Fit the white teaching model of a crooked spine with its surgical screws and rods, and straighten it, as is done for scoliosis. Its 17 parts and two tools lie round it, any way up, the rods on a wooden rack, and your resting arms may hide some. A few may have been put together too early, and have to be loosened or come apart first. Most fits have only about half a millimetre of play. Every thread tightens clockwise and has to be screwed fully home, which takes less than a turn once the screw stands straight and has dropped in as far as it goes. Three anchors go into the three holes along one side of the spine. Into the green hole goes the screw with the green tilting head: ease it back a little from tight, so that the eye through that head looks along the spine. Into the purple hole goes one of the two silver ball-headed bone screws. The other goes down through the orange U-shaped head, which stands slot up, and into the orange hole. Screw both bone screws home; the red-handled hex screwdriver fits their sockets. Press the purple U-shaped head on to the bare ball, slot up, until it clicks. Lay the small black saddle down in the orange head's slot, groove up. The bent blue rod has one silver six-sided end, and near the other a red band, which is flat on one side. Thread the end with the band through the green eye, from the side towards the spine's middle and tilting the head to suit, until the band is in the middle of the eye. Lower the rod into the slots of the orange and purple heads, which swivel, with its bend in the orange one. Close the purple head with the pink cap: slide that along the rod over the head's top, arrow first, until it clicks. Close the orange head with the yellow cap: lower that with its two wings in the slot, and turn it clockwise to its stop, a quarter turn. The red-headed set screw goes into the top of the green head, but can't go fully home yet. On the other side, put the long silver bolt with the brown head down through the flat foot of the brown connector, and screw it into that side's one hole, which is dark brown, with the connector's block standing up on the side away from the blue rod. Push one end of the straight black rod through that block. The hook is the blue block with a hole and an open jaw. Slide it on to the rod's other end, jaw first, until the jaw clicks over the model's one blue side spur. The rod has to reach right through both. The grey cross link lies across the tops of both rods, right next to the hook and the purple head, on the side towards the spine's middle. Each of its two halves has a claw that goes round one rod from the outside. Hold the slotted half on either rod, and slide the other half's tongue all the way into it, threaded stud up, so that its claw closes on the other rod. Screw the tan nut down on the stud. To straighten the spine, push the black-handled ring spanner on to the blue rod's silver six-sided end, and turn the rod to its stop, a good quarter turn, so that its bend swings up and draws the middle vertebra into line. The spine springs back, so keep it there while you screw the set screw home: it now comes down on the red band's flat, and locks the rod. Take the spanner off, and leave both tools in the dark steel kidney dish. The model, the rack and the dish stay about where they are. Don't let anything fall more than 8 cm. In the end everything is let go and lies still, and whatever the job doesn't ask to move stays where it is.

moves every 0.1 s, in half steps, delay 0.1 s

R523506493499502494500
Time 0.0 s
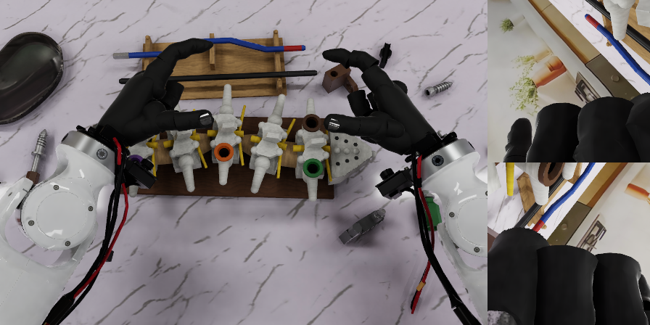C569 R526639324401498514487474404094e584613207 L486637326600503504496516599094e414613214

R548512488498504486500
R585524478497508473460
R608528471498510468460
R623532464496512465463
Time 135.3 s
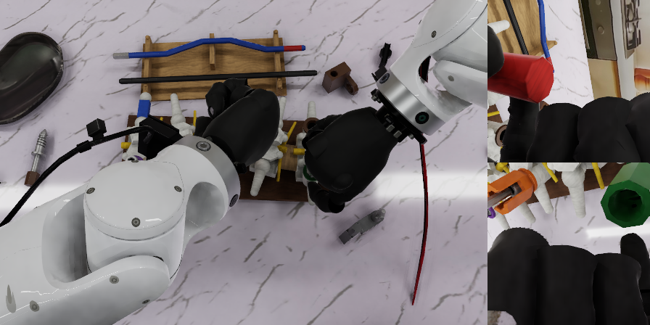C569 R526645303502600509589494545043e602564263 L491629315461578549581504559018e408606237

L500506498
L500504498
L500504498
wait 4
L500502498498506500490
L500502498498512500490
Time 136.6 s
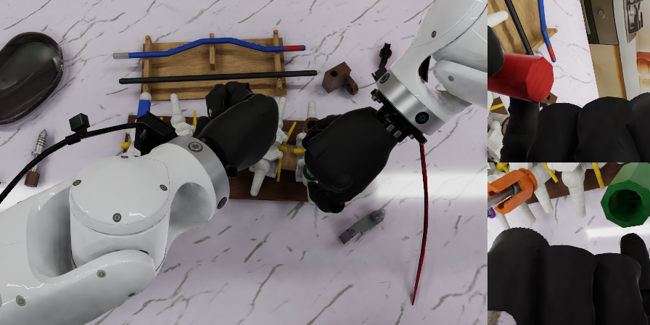C569 R526645303502600509589494545043e602564263 L491630315466578552586504551018e404603237

L498502500500514502490
L498504500500514502490
L496504500500512502490
L496504500500512500490
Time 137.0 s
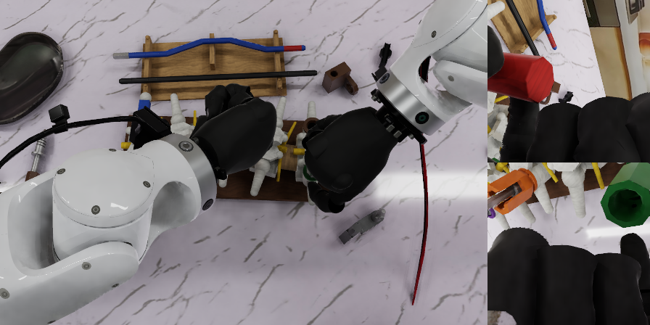C569 R526645303502600509589494545043e602564263 L492630315471578555591504542018e400599238

L496504500500512500490
L496504502500512502490
L496504500500508502490
L496504500
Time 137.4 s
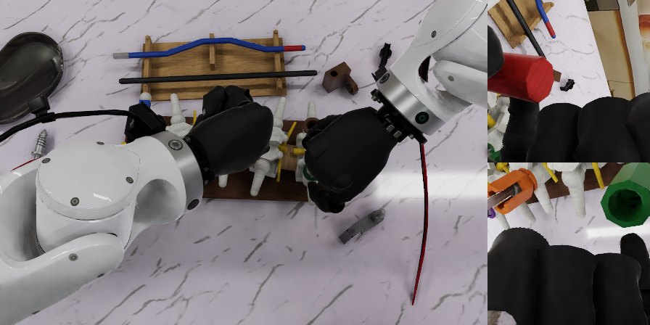C569 R526645303502600509589494545043e602564263 L492630315476578558594503535018e397596238

L498504500
L498504500
L498504500
L498504500
L498504500
L498504500
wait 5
L498502498498508500490
L498504498498516500490
L496504500500520500490
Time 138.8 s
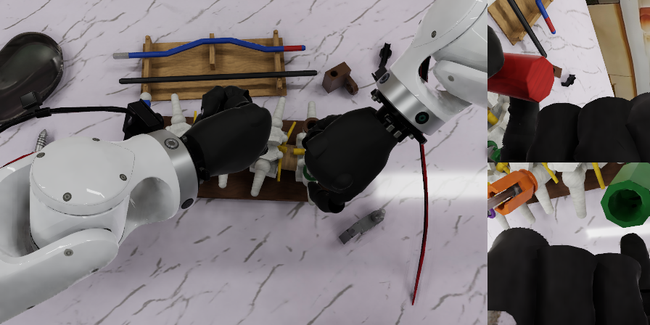C569 R526645303502600509589494545043e602564263 L492630315480578559596503528018e395594239

L496504500500520500490
L496504500500520500490
L496504500500522498490
L496504500500522498490
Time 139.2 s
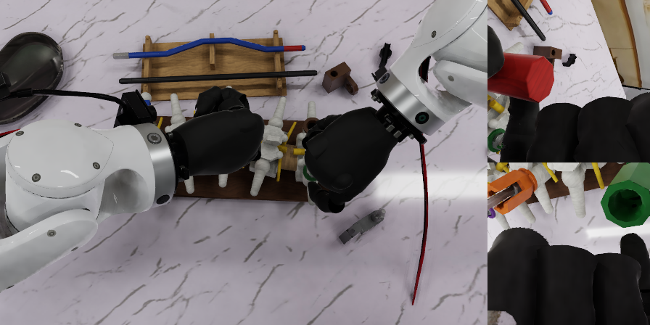C569 R526645303502600509589494545043e602564263 L491630315489578562599502515018e392590240

L496506500500520500490
L496506500500520500490
L496506502500520500490
L494506501500518500490
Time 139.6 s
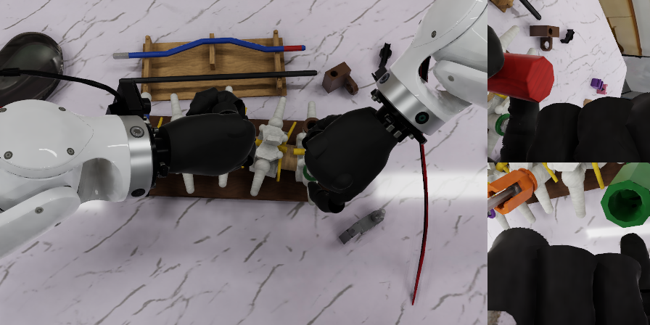C569 R526645303502600509589494545043e602564263 L492630315501578563600500497018e389586241

L494506499500518500490
L496506500500510502490
L496506500
L498506500
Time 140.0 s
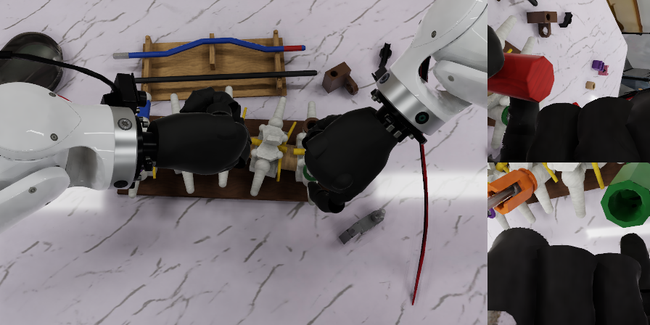C569 R526645303502600509589494545043e602564263 L491630315507577563599500490018e389584242

L498506500
L498506500
L498506500
L498506498
L498506498
L498506498
L498506498
L498506498
L498506498
L498506498
L498506498500492502490
L498506498500482502490
L499504494500478502490
L499504494500480502490
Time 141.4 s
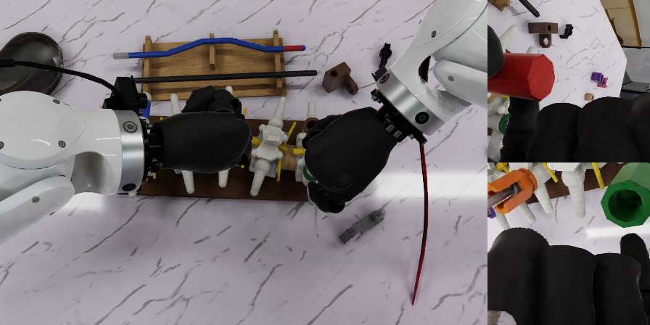C569 R526645303502600509589494545043e602564263 L491630315499577564600501500018e389586241

L501504494498480500490
L501504494498478500490
L501504494500478502490
L503500494500480500490
